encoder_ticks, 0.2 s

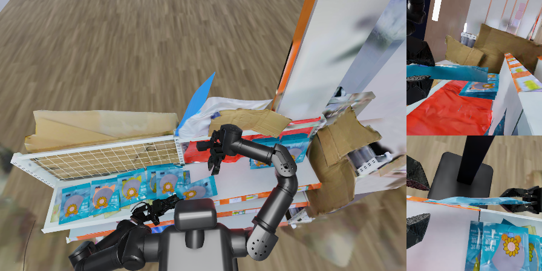R joints -117 -39 106 -102 -50 42 80, 385 -92 276, -37 24 -90, 91 28 -30, 36. L joints 22 64 -26 -115 -124 23 40, 285 88 152, 31 -95 5, 91 28 -32, 11. Camera -111 -39 1375, 56 -1 -83, -5 -100 -2
720,1607,3258,884,1483,2527,2956,36,2294,2774,1748,745,637,2308,2504,11

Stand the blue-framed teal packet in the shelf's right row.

753,1601,3262,843,1465,2548,2892,35,2294,2774,1748,745,637,2308,2504,0
